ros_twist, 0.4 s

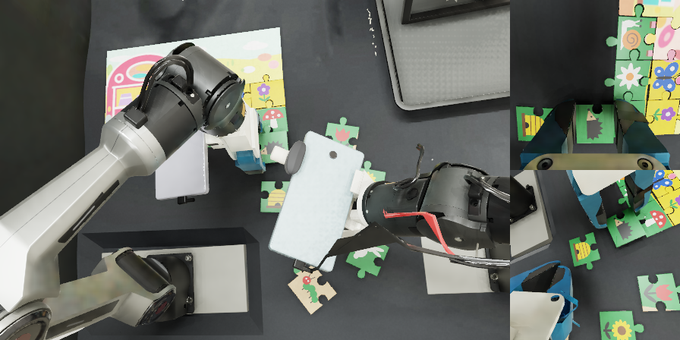R 73 37 36, 13 58 -81, 90 -41 -15, 0. L 196 93 23, 6 2 -100, 100 -3 6, 45. Camera 1 0 703, 23 14 -96, -9 -98 -16

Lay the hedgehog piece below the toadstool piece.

right_twist: {linear: {x: 0.000, y: 0.000, z: 0.000}, angular: {x: 0.00, y: 0.00, z: 0.00}}
right_gripper: {position: 0.000}
left_twist: {linear: {x: 0.001, y: 0.000, z: -0.007}, angular: {x: 0.01, y: 0.03, z: 0.00}}
left_gripper: {position: 0.040}
